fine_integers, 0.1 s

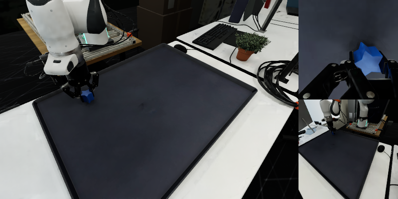R 431 -264 32, 0 1 -100, -3 100 1, 42. Camera 908 -360 467, -50 47 -73, 66 75 3
43111,-26425,3211,452,-31378,-93,4230

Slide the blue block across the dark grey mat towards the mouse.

41437,-25034,3533,-240,-31362,-73,246
